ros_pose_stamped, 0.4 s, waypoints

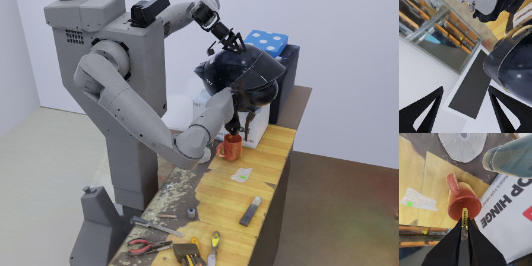R 402 209 140, 5 23 -97, -41 89 19, 12. L 415 223 535, 78 1 -62, -40 78 -49, 89. Camera 855 -1446 1308, -29 77 -56, 94 35 0
right_pose: {position: {x: 0.4023, y: 0.2095, z: 0.1403}, orientation: {x: -0.207, y: 0.971, z: 0.109, w: 0.050}}
right_gripper: {position: 0.0115}
left_pose: {position: {x: 0.4152, y: 0.2227, z: 0.5355}, orientation: {x: -0.303, y: 0.848, z: -0.140, w: 0.411}}
left_gripper: {position: 0.0892}

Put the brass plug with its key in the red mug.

right_pose: {position: {x: 0.4016, y: 0.2195, z: 0.1033}, orientation: {x: -0.208, y: 0.971, z: 0.110, w: 0.050}}
right_gripper: {position: 0.0000}
left_pose: {position: {x: 0.4157, y: 0.2231, z: 0.5366}, orientation: {x: -0.305, y: 0.848, z: -0.142, w: 0.410}}
left_gripper: {position: 0.0893}
